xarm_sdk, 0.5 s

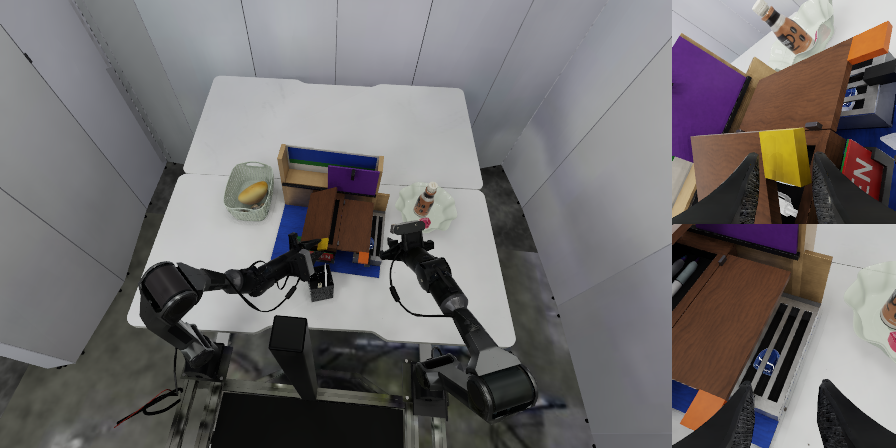R 318 -192 230, 72 25 -65, 33 -94 0, 32. L 303 29 173, 69 -66 -30, -60 -28 -75, 28. Camera -158 -44 1065, 52 3 -85, 9 -100 3
right.set_servo_cartesian([318.4, -191.7, 230.3, -179.7, -49.5, 19.1])
right.set_gripper_position(275)
left.set_servo_cartesian([303.1, 29.3, 173.3, -111.7, -36.1, -120.6])
left.set_gripper_position(239)

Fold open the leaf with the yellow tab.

right.set_servo_cartesian([318.3, -191.6, 230.4, -179.7, -49.5, 19.1])
right.set_gripper_position(279)
left.set_servo_cartesian([304.6, 28.1, 176.4, -111.2, -36.2, -121.0])
left.set_gripper_position(234)
